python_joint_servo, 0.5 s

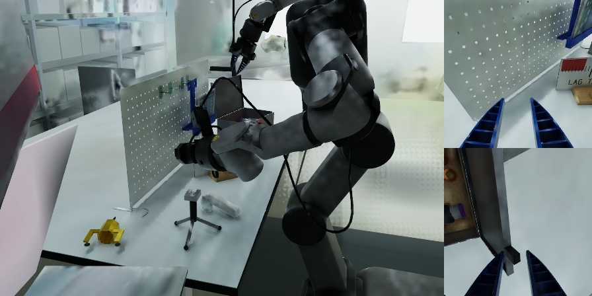R joints 6 -120 10 -93 70 -40 17, 406 -554 313, 42 -12 -90, 86 -26 44, 29. L joints 20 63 -14 -111 -12 -21 42, 351 227 196, 72 -64 -26, -67 -74 -5, 34. Camera -49 1175 575, 27 -90 -34, -96 -29 0
right.servo_j([0.108, -2.088, 0.177, -1.626, 1.213, -0.696, 0.304])
right.gripper.move(0.029)
left.servo_j([0.352, 1.108, -0.251, -1.945, -0.201, -0.360, 0.733])
left.gripper.move(0.034)

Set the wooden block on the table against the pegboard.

right.servo_j([-0.201, -2.211, 0.504, -1.758, 1.034, -0.649, 0.115])
right.gripper.move(0.020)
left.servo_j([-0.021, 1.255, -0.554, -1.868, -0.585, -0.461, 0.892])
left.gripper.move(0.040)
